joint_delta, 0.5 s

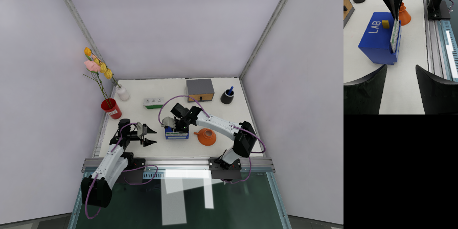R joints 54 91 75 -55 -15 -34, 173 -26 135, -2 40 -92, -100 -2 1, 3. L joints -7 40 17 -18 71 40, 141 134 139, 12 -97 -20, -99 -12 -2, 59. Camera -170 0 962, 50 3 -87, 0 -100 -3

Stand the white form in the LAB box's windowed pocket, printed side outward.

R504499499517494508515 L500500500500500500501
